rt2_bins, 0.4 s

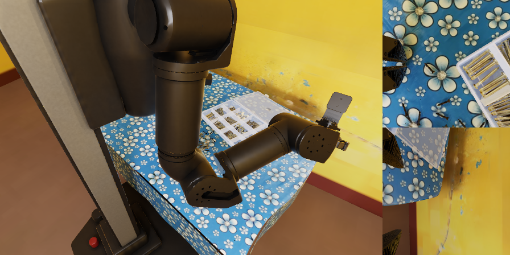R 488 -341 120, 78 21 -59, 28 -96 3, 92. L 217 137 13, 0 -1 -100, -57 -82 0, 4. Camera -205 -534 697, 42 59 -69, 81 -58 0

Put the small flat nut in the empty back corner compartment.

0 128 128 128 128 128 128 0 129 126 150 129 128 129 255
